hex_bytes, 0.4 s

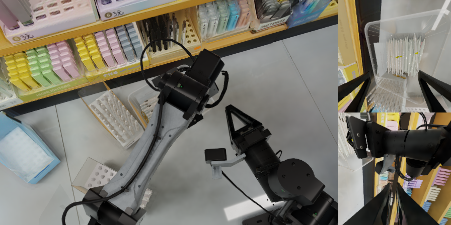R 134 542 176, -44 11 89, -18 -98 3, 15. L 14 656 251, -14 92 36, 48 38 -79, 98. Camera 792, 0 95 31, 100 0 0

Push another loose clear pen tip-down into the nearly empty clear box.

8008037FF8048017FEDBE803800804800800800008
